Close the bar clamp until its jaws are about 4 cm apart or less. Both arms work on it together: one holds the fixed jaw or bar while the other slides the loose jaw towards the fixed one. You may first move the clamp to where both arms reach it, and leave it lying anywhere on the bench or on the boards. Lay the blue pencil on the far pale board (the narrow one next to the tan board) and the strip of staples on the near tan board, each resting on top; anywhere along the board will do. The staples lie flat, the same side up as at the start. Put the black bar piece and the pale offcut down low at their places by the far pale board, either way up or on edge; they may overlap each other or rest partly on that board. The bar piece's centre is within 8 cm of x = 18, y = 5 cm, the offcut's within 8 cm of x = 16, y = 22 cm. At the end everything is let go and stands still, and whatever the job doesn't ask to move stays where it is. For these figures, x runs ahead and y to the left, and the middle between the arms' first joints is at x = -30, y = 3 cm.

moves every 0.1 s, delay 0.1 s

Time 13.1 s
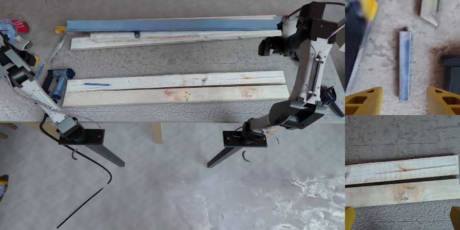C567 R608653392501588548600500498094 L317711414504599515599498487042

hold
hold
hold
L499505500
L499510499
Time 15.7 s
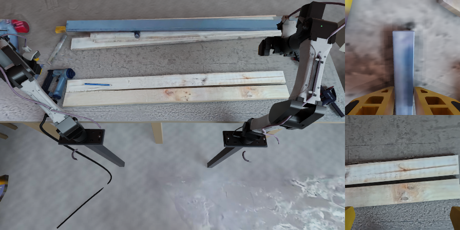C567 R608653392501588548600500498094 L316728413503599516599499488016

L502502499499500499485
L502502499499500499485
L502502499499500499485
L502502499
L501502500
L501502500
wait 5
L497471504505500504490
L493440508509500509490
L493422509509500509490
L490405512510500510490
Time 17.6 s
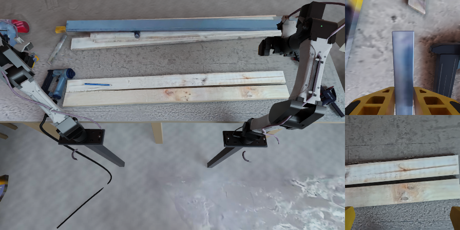C567 R608653392501588548600500498094 L321705409506599514598497482016

L569467474507535507490
L574479474506538506490
L572483475507538506490
L571483475508538506490
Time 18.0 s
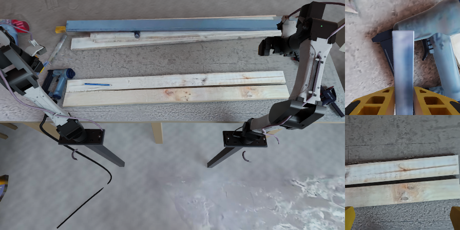C567 R608653392501588548600500498094 L345703398511599511586496449016

L570483475509538506490
L569485475509538505490
L569487475509537505490
L569489475510537504490
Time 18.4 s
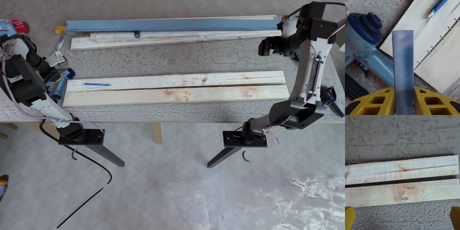C567 R608653392501588548600500498094 L369704387515599507560496420016

L568493476510535503490
L566497476509534502490
L546515486508524502490
L527531495506515501490
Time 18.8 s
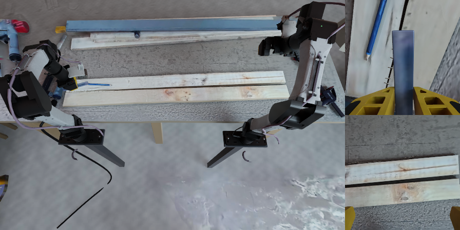C567 R608653392501588548600500498094 L391707378517598504526499404016

L511537497503507500490
L506536496500504500490
L504524498
L504514500
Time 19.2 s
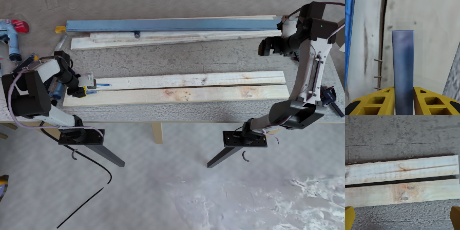C567 R608653392501588548600500498094 L393722375517598500522496403016

L503504501503501500490
L503501501502501500490
L502498502502501500532
L502496504504501500532
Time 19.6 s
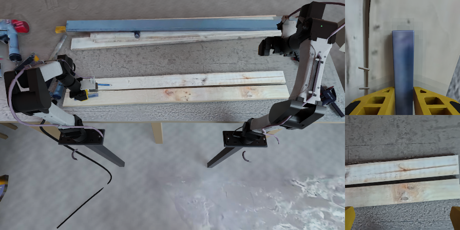C567 R608653392501588548600500498094 L393725374518598498522494403024

L502495505505501501522
L500500500500500500500
L500500500
L500499501
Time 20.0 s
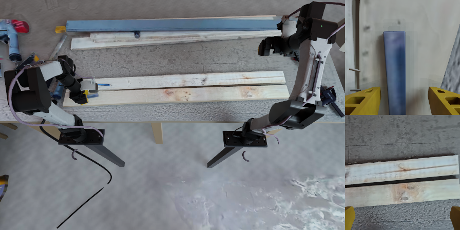C567 R608653392501588548600500498094 L394724372519598495522490403046

L501498501
L501497501
L500496502
L500495502
L500495502
L499480507509501502500
L499465512516501503500
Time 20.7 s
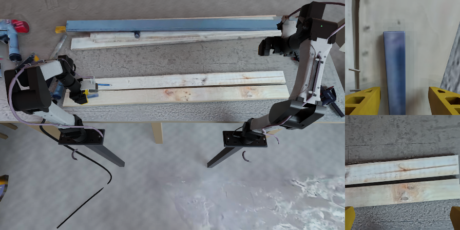C567 R608653392501588548600500498094 L394724372519598493522489403046

L497444517516500503500
L495429521514500503500
L477428528510494500500
L460433531509488499500
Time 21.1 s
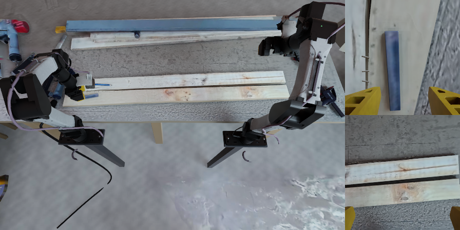C567 R608653392501588548600500498094 L393710372519598496523491403046

L441454535510481497508
L431473537511478497508
L426484536511476496509
L426485536512476497506
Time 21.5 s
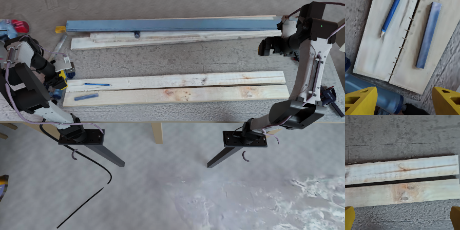C567 R608653392501588548600500498094 L370700383524597505550492414056

L426484538514475498508
L426483538515474498505
L424483539515472499507
L424482539515471499505
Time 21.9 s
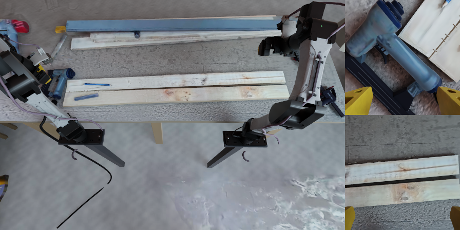C567 R608653392501588548600500498094 L344701393525595520572495431066

L424481539514470500508
L424480538514469500506
L424479538514469500508
L424478537514468500505
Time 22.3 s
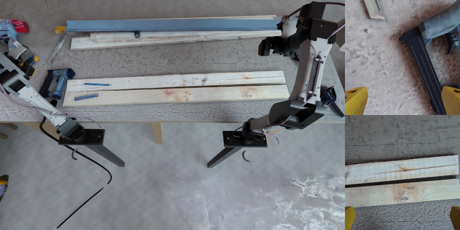C567 R608653392501588548600500498094 L319702404518592535590500456076

L430482532513471501506
L437485527512474501500
L452495518510481501500
L463503511507487501500
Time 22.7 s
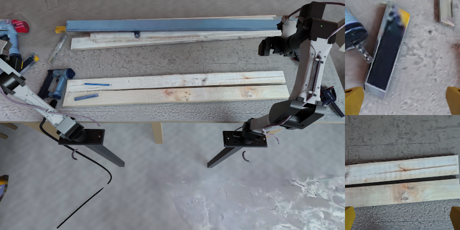C567 R608653392501588548600500498094 L300704412509589545598502478081

L480507504504492499500
L488508501502495499500
L493497502503497501500
L494489503504498502500
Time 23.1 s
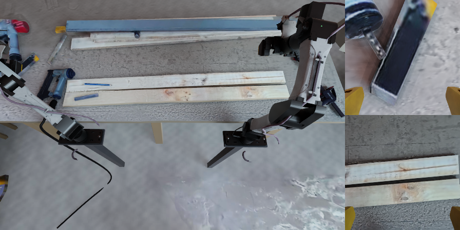C567 R608653392501588548600500498094 L294713412509589546599497486081

L496486503504499502500
L496486503503499502500
L496486502503499502500
L495486502503499503500
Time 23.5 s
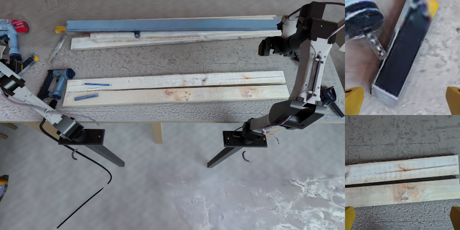C567 R608653392501588548600500498094 L294714412509588546599497487081

L496485503503499503500
L496486503503499503500
L497486503503499503500
L497487502502500503500
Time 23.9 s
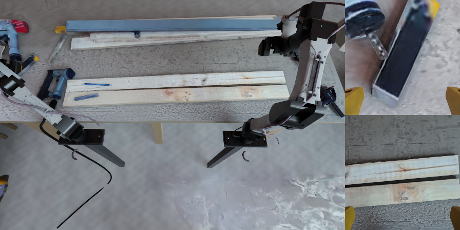C567 R608653392501588548600500498094 L293713412508588547599497487081

L499488501
L499488500
L499488500
L499489500
L499490500
L499492500
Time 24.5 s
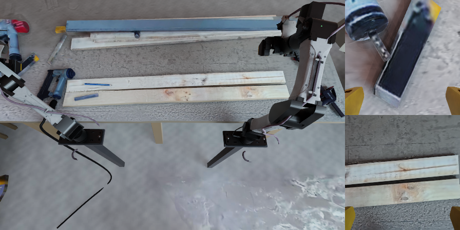C567 R608653392501588548600500498094 L293711413507587548599499488081

L500496500
hold
L500503499
L500503499
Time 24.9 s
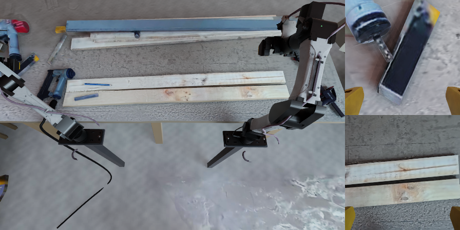C567 R608653392501588548600500498094 L293710413506587549599500488081

L500503499
L500503500
L500503500
L500503500
L500502500
L498508502
L497513505
L493527511
L491542517
L494556515498500497500
L501567510496499494500
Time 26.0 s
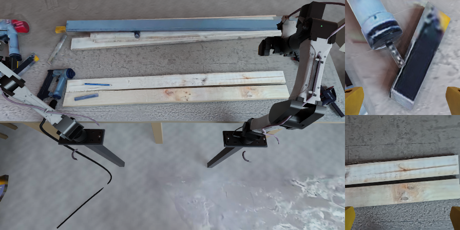C567 R608653392501588548600500498094 L288712416501586552599506488081

L506558506496499494500
L511549503495499493500
L513543502495500493500
L512540502495500493500
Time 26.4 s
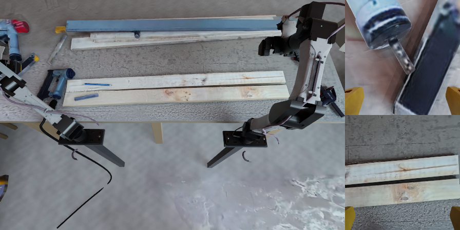C567 R608653392501588548600500498094 L286718417500585552599506489081

L513540501495500493500
L513539501495500493500
L513538501495500493500
L513536501495500493500
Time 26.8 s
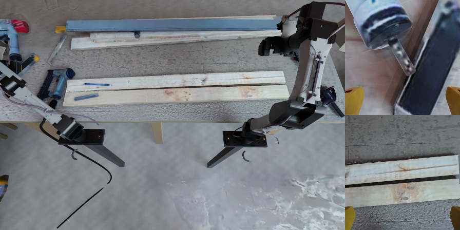C567 R608653392501588548600500498094 L286719417501585552599506489081

L513536501495500493500
L513536501495500493500
L511532501495500494500
L507521500497500496500
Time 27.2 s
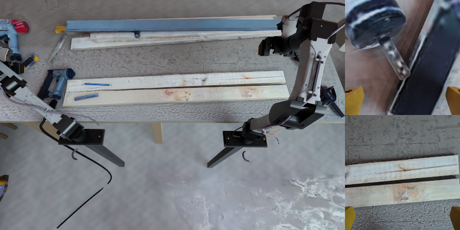C567 R608653392501588548600500498094 L289726418505587550599501488081

L502507499
hold
L500501498
L502501497499500500495
L504500495499500500495
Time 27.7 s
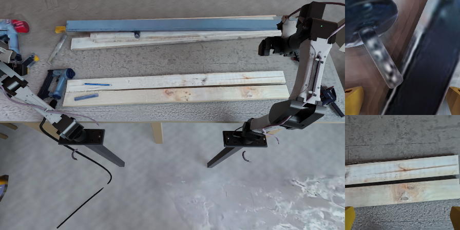C567 R608653392501588548600500498094 L290728418506587549599500489081

L508498491499500500488
L511497487498500500491
L514497484498501500486
L515497482497500500490
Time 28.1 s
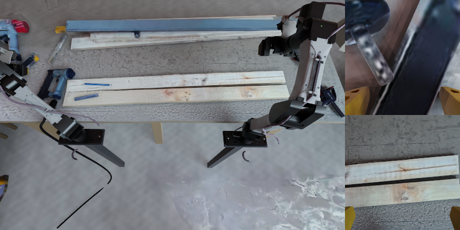C567 R608653392501588548600500498094 L292728417505586551599500489064

L515498483497500500488
L513498485498500500492
L510499487498500500494
L507499489
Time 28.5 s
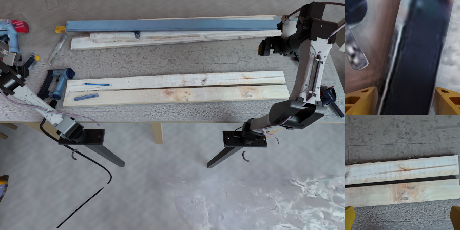C567 R608653392501588548600500498094 L296728414506586551599500489051

L505499491497500500460
L503498492497500500460
L501499492497500500460
L501498492497500500460
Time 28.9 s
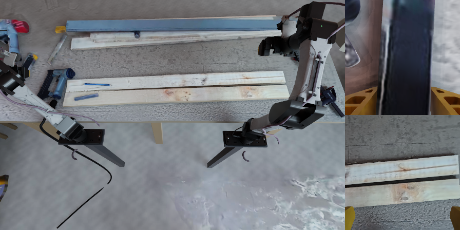C567 R608653392501588548600500498094 L297728413506586551599500488045

L501498493498500501460
L500498494
L500498494
L499498495
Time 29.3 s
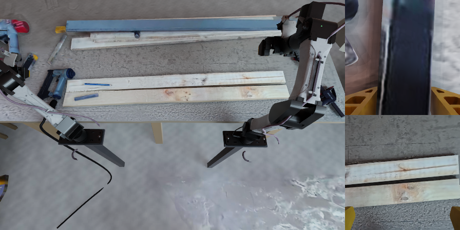C567 R608653392501588548600500498094 L298728413506586550599500488045

L499498496
L499498498
L500498498
L500498498
L499498499
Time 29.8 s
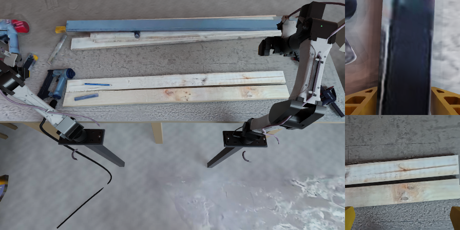C567 R608653392501588548600500498094 L298728413506586550599500488045

L499498499
L499498500
L499498500
L499498500
L499498500
L496471502503500504490
L494444504505500508490
L491424507507500509490
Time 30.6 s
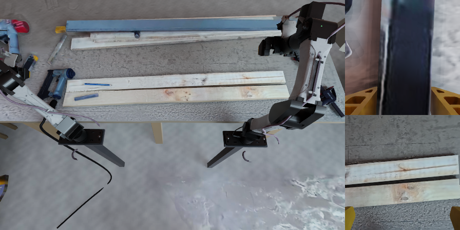C567 R608653392501588548600500498094 L300727410508589545599497489045

L487408514510501510490
L498393523514504510490
L512384527516506510490
L541410526515509508490
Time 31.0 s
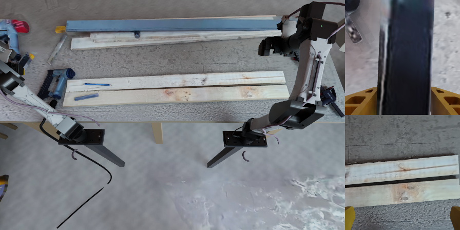C567 R608653392501588548600500498094 L302710406508592539599496489045

L563437531515513507490
L581461530513515503490
L586477528511515499490
L582481526511513499490
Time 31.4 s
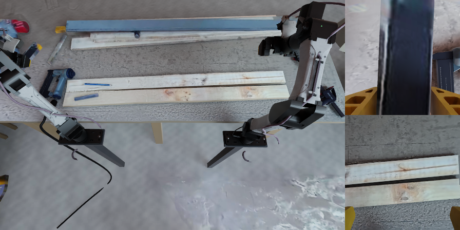C567 R608653392501588548600500498094 L325702411510591541597501474045

L579478524512511499490
L579473525513511499490
L580472526513511498490
L581474526512511497490
